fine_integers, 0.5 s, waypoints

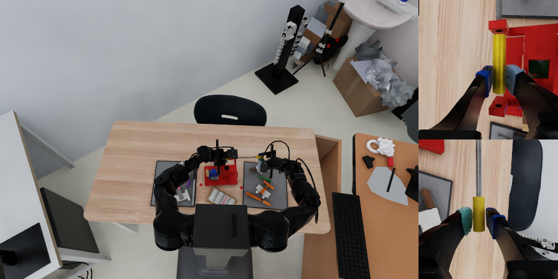R 388 -204 134, 57 57 -59, 70 4 71, 13. L 380 -32 131, 26 -49 -83, -96 -7 -26, 14. Camera -111 17 1246, 47 2 -88, 2 -100 -2
38814,-20384,13401,15967,21701,13445,1256,38035,-3194,13134,20149,-20183,8213,1357

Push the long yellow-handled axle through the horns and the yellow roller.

38593,-19188,13401,15958,21715,13447,0,38010,-3228,13172,20293,-20208,8090,0
